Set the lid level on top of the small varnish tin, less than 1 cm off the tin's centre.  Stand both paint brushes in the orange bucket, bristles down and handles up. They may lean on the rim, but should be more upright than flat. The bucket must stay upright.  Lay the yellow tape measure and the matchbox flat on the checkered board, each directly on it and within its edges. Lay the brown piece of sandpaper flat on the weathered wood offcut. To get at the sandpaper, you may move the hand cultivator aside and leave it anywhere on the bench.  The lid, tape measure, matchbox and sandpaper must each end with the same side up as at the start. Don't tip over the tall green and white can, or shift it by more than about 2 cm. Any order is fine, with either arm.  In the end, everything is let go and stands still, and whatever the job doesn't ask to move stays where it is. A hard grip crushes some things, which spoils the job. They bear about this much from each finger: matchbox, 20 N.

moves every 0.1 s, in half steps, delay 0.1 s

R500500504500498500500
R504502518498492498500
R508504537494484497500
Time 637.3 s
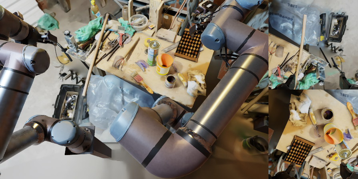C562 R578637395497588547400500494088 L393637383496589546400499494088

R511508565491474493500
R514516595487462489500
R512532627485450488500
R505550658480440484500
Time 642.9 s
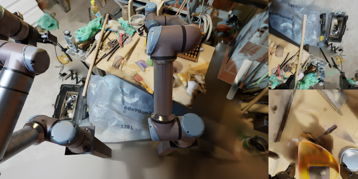C562 R525738483500600500483500401088 L393637383496589546400499494088

R502510498
R502510498
R502510498
R502508498
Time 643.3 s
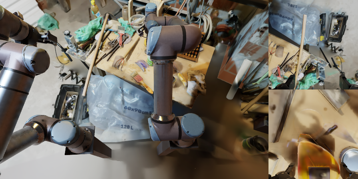C562 R525739483500600500483500401088 L393637383496589546400499494088

R502508498
R500506498
R500504498
hold
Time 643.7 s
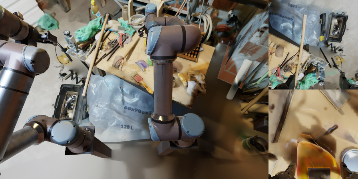C562 R525739483500600500483500401088 L393637383496589546400499494088

hold
R500502498500502500460
R500502498500502500460
R500500500500502500460
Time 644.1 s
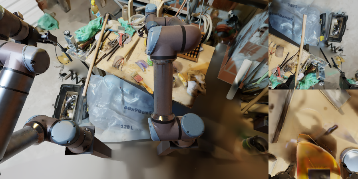C562 R525740482500600500483500402082 L393637383496589546400499494088

hold
R500498500500500500460
R500498500500500500460
R500498500500500500460
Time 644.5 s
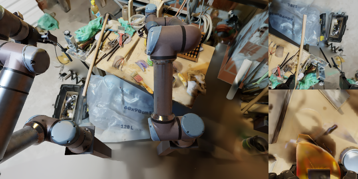C562 R525740482500600500482500402077 L393637383496589546400499494088

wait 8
R500488502
R500476502
R500464502
R500456502
R500452502
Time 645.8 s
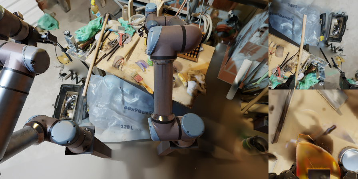C562 R525737482500600499482499402077 L393637383496589546400499494088

R500450502
R500462502
R500474502
R500484502
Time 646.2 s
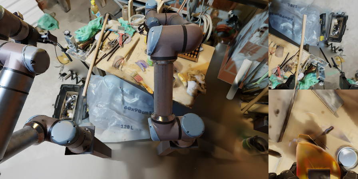C562 R525732482500600499482499402077 L393637383496589546400499494088

R500492502
R500494502
hold
hold
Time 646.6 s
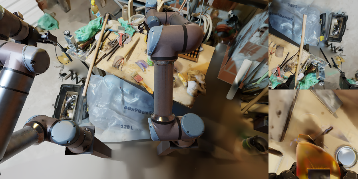C562 R525731482500600500482500402077 L393637383496589546400499494088

hold
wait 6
R536498498
R626484491502502498490
R743464474504506496490
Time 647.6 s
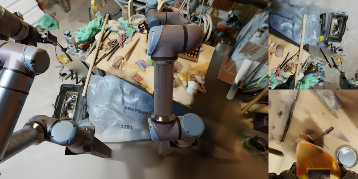C562 R530730482500600500482500402077 L393637383496589546400499494088

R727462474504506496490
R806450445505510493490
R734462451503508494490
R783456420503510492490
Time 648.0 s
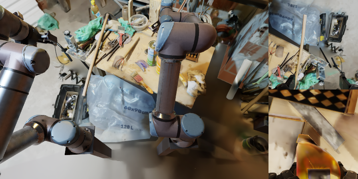C562 R562725478503600502479502402073 L393637383496589546400499494088

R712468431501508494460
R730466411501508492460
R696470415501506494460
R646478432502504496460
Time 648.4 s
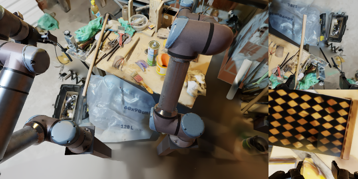C562 R589721469506600502476504403050 L393637383496589546400499494088

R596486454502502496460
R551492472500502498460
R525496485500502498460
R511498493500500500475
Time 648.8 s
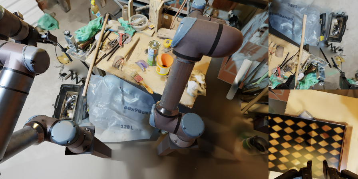C562 R598720465507600503475504403012 L393637383496589546400499494088

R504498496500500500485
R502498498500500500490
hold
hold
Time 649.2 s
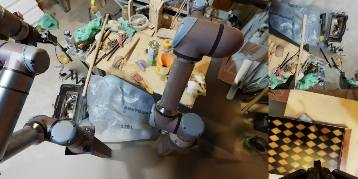C562 R598720464507600503475504403000 L393637383496589546400499494088

hold
hold
R487502505500492500540
R477502510500482498540
R467502516500474496540
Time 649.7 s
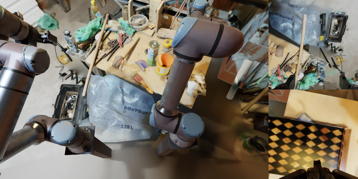C562 R598720464507600503476504403000 L393637383496589546400499494088

R462504520500468496540
R460504522500466496540
R458504523500464496540
R458504523500464496540
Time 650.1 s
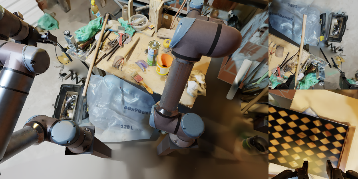C562 R592720467508600504491504401044 L393637383496589546400499494088

R458504523499464494540
R456504523499464494540
R456502523499464494527
R456502523499464494512
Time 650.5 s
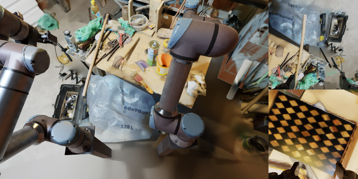C562 R588720469509599504504504400080 L393637383496589546400499494088

R456502523500464496508
R458504523500464496500
R458504523500464496500
R458506523499464494500
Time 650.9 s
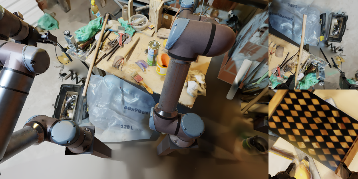C562 R582720471510599506521504402087 L393637383496589546400499494088

R456506523499464494500
R456506523499464494500
R456508521499464494500
R468506518500472496500
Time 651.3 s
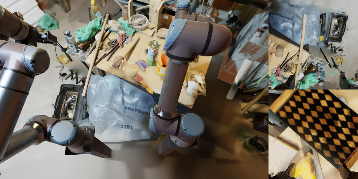C562 R577721474512599507535503406087 L393637383496589546400499494088

R469508515500474496500
R471508515500476498500
R473508515500478498500
R473508515500478498500
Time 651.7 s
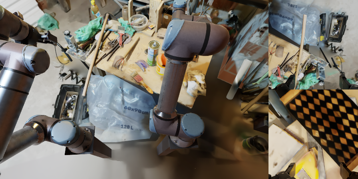C562 R574721475512599508543502410087 L393637383496589546400499494088

R473508515500478498500
R475510515500478496500
R477510512500480498500
R479510512500482498500
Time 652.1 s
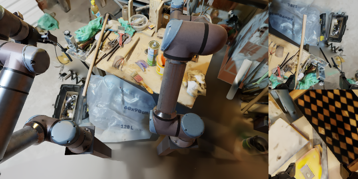C562 R571722477512599509552501414087 L393637383496589546400499494088

R481508510500484498500
R483508510500486498500
R485508510500488498500
R487508509500488498500
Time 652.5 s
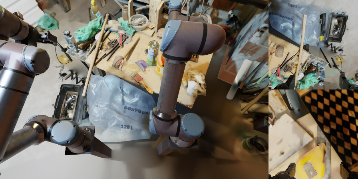C562 R569723477512599510556501417087 L393637383496589546400499494088

R487506509500490498500
R489506507500492498500
R491506507500492498500
R491506507500492498500
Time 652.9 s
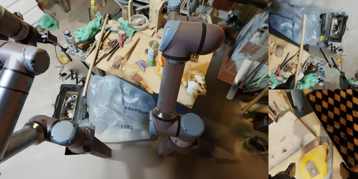C562 R567723478513599510559501420087 L393637383496589546400499494088

R492506505500492498500
R492506505500492500500
R492506505500494500500
R492506505500494500500
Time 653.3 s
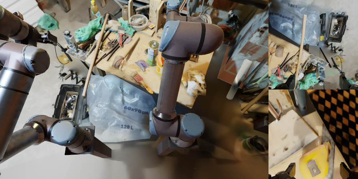C562 R566723479513599510562500421087 L393637383496589546400499494088

R492506505500494500500
R493506507500494500500
R493504507500494498500
R491504507500494498500
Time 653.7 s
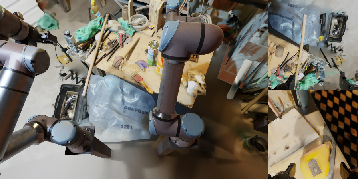C562 R566724479513599511564500423087 L393637383496589546400499494088

R491506507500494498500
R492506505500494498500
R494506505
R496504504
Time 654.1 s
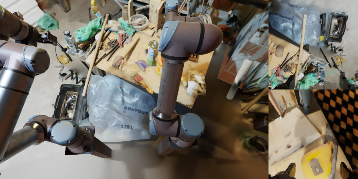C562 R565724479513599511565499424087 L393637383496589546400499494088

R498504502
hold
hold
hold
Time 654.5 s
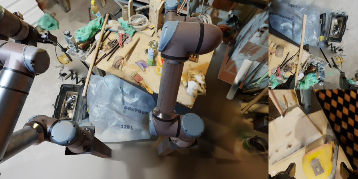C562 R564725480513598511566499425087 L393637383496589546400499494088

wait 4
R500508500500504500500
R500518500500506500500
R500520500500506500500
R500526500500506500500
R500528498500506500500
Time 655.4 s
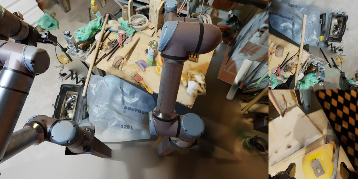C562 R564726480514598511565499424087 L393637383496589546400499494088

R500528498500506500500
R500530496
R500528496
R500528496
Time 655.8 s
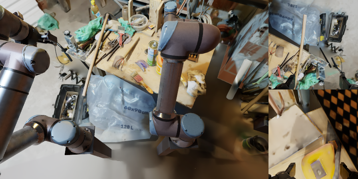C562 R564729480514598511563500422087 L393637383496589546400499494088

R500524498500502500500
R500524498
R500522498
R500520498
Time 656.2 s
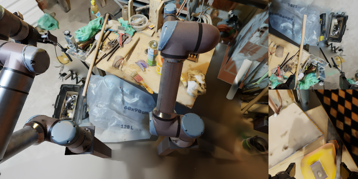C562 R564732480514598511562500422087 L393637383496589546400499494088

R500518496
R500516496
R500516496
R500514496
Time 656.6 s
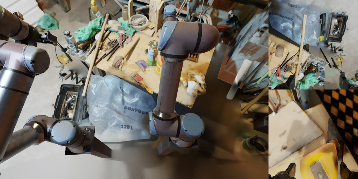C562 R564734480514598511562500422087 L393637383496589546400499494088

R500512498
R500512498
R500512498
R500512498
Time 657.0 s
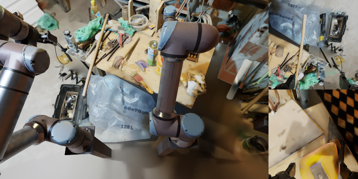C562 R564735480514598511562500422087 L393637383496589546400499494088

R500512496
R500510496
R500510496
R500510496
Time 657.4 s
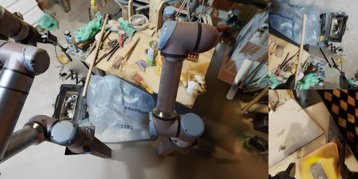C562 R564736480514598511562500422087 L393637383496589546400499494088

R500510498
R500512498
R500510498
R500508498
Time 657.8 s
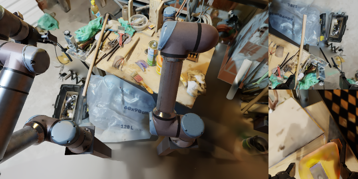C562 R564737480514598511562500422087 L393637383496589546400499494088

R500506496
R500506496
R500504496
hold
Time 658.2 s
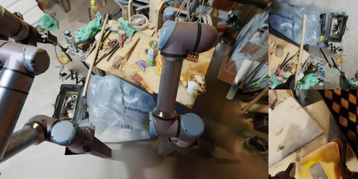C562 R564738480514598511562500422087 L393637383496589546400499494088

hold
hold
R500498500500500500460
R500498502500500500460
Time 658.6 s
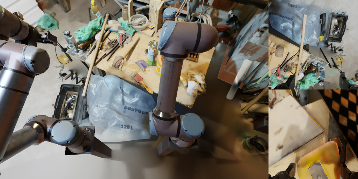C562 R564738480514598511562500422087 L393637383496589546400499494088

R500498502500500500460
hold
R500498502500500502460
R500498502500500502460
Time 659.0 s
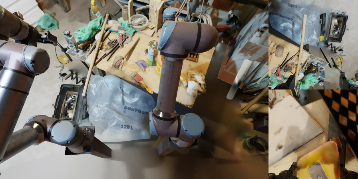C562 R564738479514598510562499422080 L393637383496589546400499494088

R500498502500500502460
hold
hold
hold
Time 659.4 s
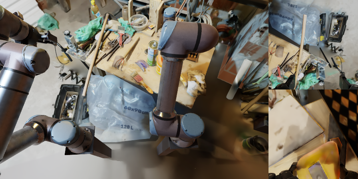C562 R564738480513599510562500422080 L393637383496589546400499494088

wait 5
R500488500
R500476500
R500464500
R500456500
R500452500
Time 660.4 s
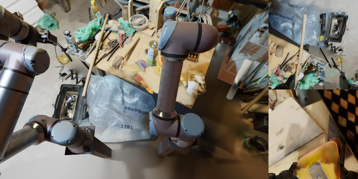C562 R564735480513599510562500422080 L393637383496589546400499494088

R500450500
R500462500
R500472500
R500484500
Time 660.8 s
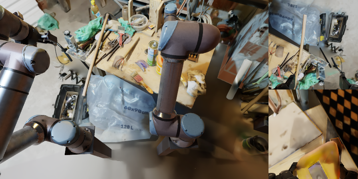C562 R564730480513599510562500422080 L393637383496589546400499494088

R500490500
R500494500
hold
hold
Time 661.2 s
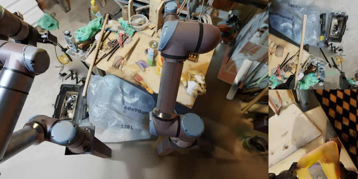C562 R564729480513599510562500422080 L393637383496589546400499494088

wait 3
R524498495500510498490
R580488479502534496490
R652476456505566493490
R712466429507592491490
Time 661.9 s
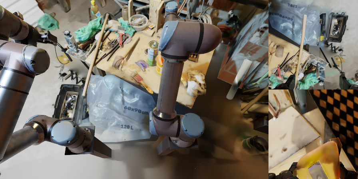C562 R570728479515598510556500417080 L393637383496589546400499494088

R734464411509604489490
R685470426507584491490
R648476436505568493490
R592486456504542496490
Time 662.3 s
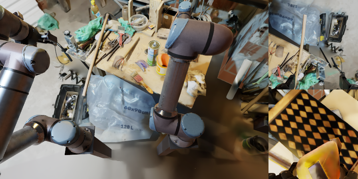C562 R596723469523597506518502402080 L393637383496589546400499494088

R555494472502526498490
R528498483500514498490
R513500491500506500490
R505502493
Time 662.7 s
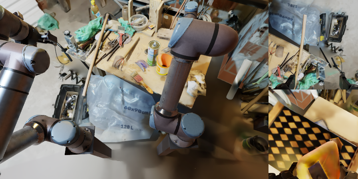C562 R601723467524597505510502401080 L393637383496589546400499494088

R504502496
R502502496
hold
hold
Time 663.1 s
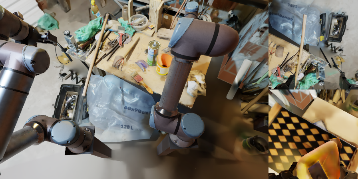C562 R602723466524597504510502401080 L393637383496589546400499494088

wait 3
R500522502
R502562504
R502584502
R502580500
R502558500
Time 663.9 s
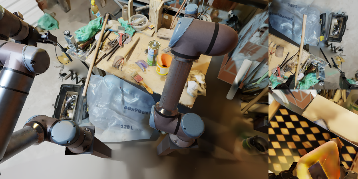C562 R602730467524597505510503401080 L393637383496589546400499494088

R502536500
R500520500
R500512498
R500508498
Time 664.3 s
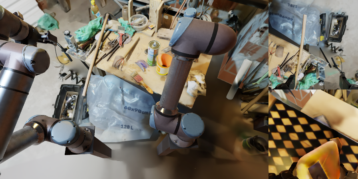C562 R602733467524597505510502401080 L393637383496589546400499494088

R500506498
R500504500
hold
hold
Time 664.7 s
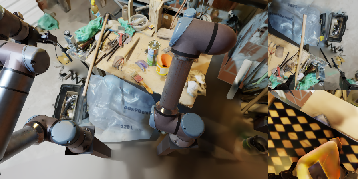C562 R602734467523597504510502401080 L393637383496589546400499494088

hold
hold
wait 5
R500500500500500500514
R500500498500500500508
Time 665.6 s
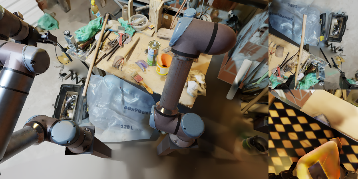C562 R602733467523597504510502401080 L393637383496589546400499494088

R500500498500500500508
R500500498500500500508
R500490498500500500508
R500480498
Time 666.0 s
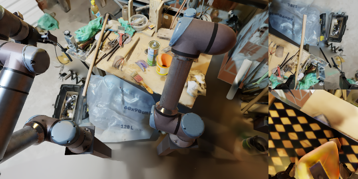C562 R602733467523597504510502401087 L393637383496589546400499494088

R500470498
R500464498
R500460500
R500456502
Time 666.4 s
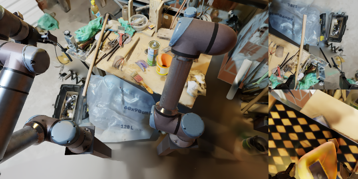C562 R602730466523597504510502401087 L393637383496589546400499494088

R500456502
R500456502
R500456502
R500456502
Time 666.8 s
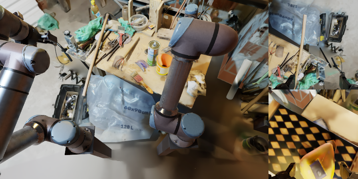C562 R602725466523597504510502401087 L393637383496589546400499494088

R500466500
R500476500
R500486500
R500492502
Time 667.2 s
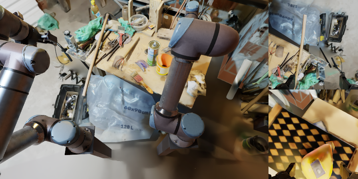C562 R602722466523597504510502401087 L393637383496589546400499494088

R500496502
hold
hold
R498500502500502500500
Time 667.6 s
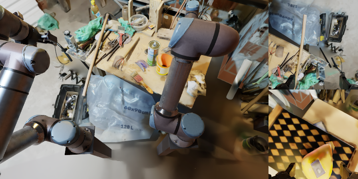C562 R602721467523597504510502401087 L393637383496589546400499494088

R496502504502508502500
R489504509502516504500
R482508516505526506500
R472514521507536509500
R465518528509546511500
